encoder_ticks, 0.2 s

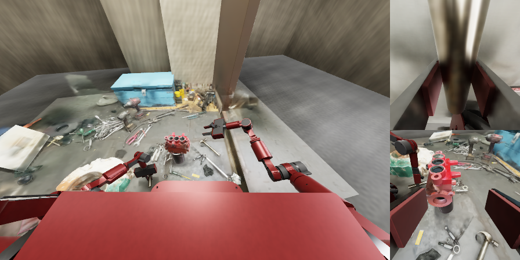R joints 142 -84 -109 -44 78 75 -76, 634 -64 418, 17 87 -47, 98 -20 -2, 63. L joints -103 -79 126 -58 -28 75 -37, 401 409 52, -26 -6 -96, 26 -97 -1, 29. Torso joints 151. Base. Camera 94 0 1046, 66 1 -75, 1 -100 -1
3661,1092,813,1545,2936,2896,1182,63,881,1145,3482,1393,1729,2903,1625,29,151,0,0,2048

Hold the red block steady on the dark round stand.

3639,1013,783,1572,2903,2811,1175,61,881,1145,3482,1393,1729,2903,1625,0,151,0,0,2049
